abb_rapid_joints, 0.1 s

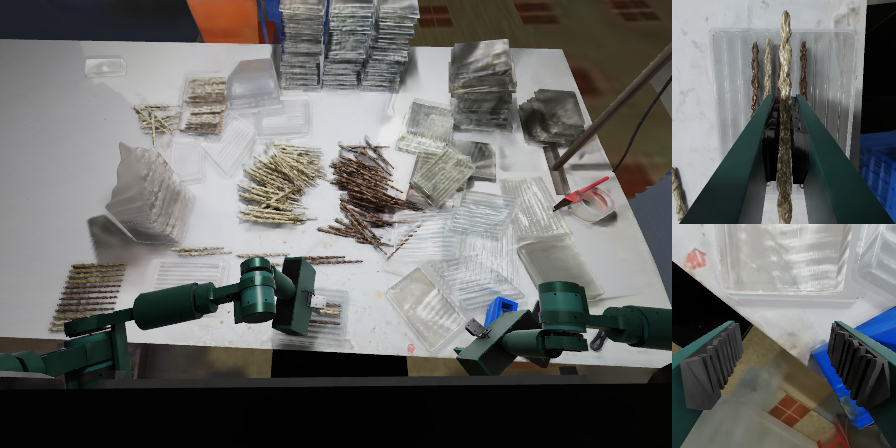R joints -91 54 26 -123 8 83 47, 150 -304 83, 12 9 -99, 60 -80 0, 60. L joints 67 93 -26 -80 -24 77 18, 234 60 68, -3 -28 -96, -99 11 0, 8. Torso joints 15. Base. Camera 59 1 874, 46 0 -89, -1 -100 -1
T_ROB_R: MoveAbsJ [-90.8,54.4,26.4,-123.0,8.2,83.2,47.1], vmax, fine, tool0;
T_ROB_R: g_MoveTo 59.6;
T_ROB_L: MoveAbsJ [66.7,93.3,-25.9,-80.0,-24.4,77.0,17.9], vmax, fine, tool0;
T_ROB_L: g_MoveTo 8.0;
Set_torso [15.2];
Set_base [0.0,0.0,0.0];

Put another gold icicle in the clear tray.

T_ROB_R: g_MoveTo 60.2;
T_ROB_L: MoveAbsJ [67.1,93.3,-25.4,-78.7,-24.4,75.6,17.9], vmax, fine, tool0;
T_ROB_L: g_MoveTo 0.0;
